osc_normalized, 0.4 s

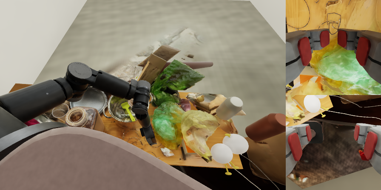R 331 -437 418, -3 -2 -100, 0 -100 2, 106. L 319 106 57, 12 -13 -98, 73 68 0, 17. Base. Head 29 56. Camera 71 39 914, 49 26 -83, 48 -88 1

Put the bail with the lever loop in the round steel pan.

[0.000, 0.000, 0.000, 0.000, 0.000, 0.000, -1.00, -0.029, 0.021, 0.406, -0.017, -0.002, 0.027, 0.69, 0.000, 0.000, 0.000, 0.000, 0.000]
